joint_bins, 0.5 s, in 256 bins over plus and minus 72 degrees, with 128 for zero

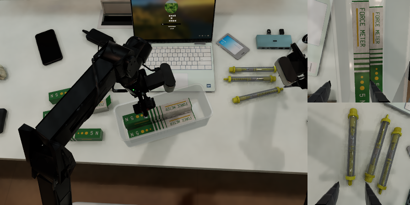R joints -12 143 140 -91 -28 -124, 472 -333 83, 3 46 -89, 94 29 18, 37. L joints -26 116 109 -73 9 46, 375 97 126, 7 -22 -97, -95 -30 0, 55. Camera 3 4 850, 45 9 -89, 5 -100 -7

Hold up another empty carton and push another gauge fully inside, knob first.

128 128 127 129 128 128 110 144 124 122 125 129 146 161
